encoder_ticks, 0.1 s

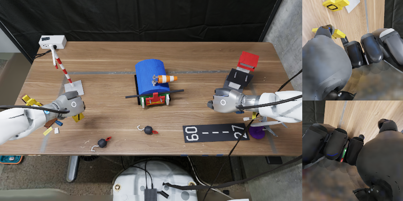R joints -87 -80 23 -124 -77 40 0, 447 -262 163, 70 -31 -64, -41 -91 0, 41, tips -84 -138 224, -81 -189 225, -38 -138 130, -17 -140 127, 0 -150 119. L joints 97 70 -30 -120 80 -36 1, 444 361 137, 50 47 -73, 68 -74 -1, 18, tips -53 157 217, -55 186 219, -22 148 125, -2 150 121, 15 159 110. Camera 22 35 869, 53 -1 -85, -2 -100 0
1053,1133,2313,635,1168,2502,2044,41,-84,-138,224,-81,-189,225,-38,-138,130,-17,-140,127,0,-150,119,3146,2845,1702,681,2959,1639,2062,18,-53,157,217,-55,186,219,-22,148,125,-2,150,121,15,159,110

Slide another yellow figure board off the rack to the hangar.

1053,1133,2313,635,1168,2502,2044,40,-84,-138,224,-81,-189,225,-38,-138,130,-17,-140,127,0,-150,119,3001,2933,1894,670,2981,1688,2104,0,-53,157,217,-55,186,219,-22,148,125,-2,150,121,15,159,110
